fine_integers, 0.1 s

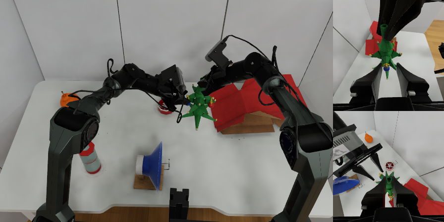R 447 -99 268, 39 58 -71, 83 -56 0, 13. L 429 -41 212, 14 -80 -58, -98 -18 1, 37. Camera -235 9 980, 62 1 -79, 2 -100 0
44711,-9905,26767,-23160,-12198,-9474,1327,42915,-4145,21158,18192,-15118,9274,3672

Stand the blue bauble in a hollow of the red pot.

44719,-9908,26765,-23164,-12196,-9474,0,43504,-4734,20466,18388,-15023,9506,3563
